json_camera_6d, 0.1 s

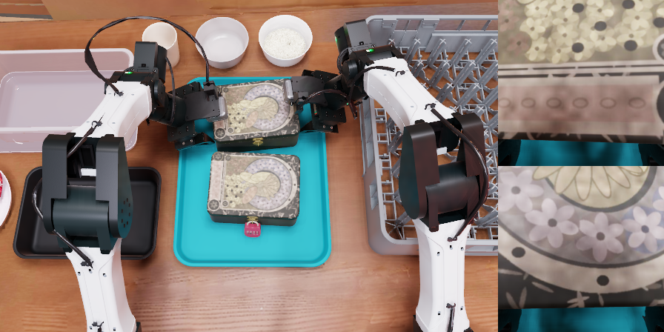R 110 -113 973, -56 24 79, -10 -97 22, 79. L -86 -89 969, 56 14 81, 10 96 -24, 78. Camera 911, -2 -36 -93
{"right": {"position": [0.110, -0.113, 0.973], "rotation": [-0.824, -0.040, -0.565, -0.104, -0.970, 0.221], "gripper": 0.079}, "left": {"position": [-0.086, -0.089, 0.969], "rotation": [0.821, -0.220, -0.527, 0.103, 0.965, -0.242], "gripper": 0.078}}

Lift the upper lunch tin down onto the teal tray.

{"right": {"position": [0.084, -0.098, 0.972], "rotation": [-0.774, -0.052, -0.630, -0.144, -0.956, 0.256], "gripper": 0.079}, "left": {"position": [-0.057, -0.086, 0.960], "rotation": [0.759, -0.199, -0.620, 0.052, 0.968, -0.247], "gripper": 0.078}}
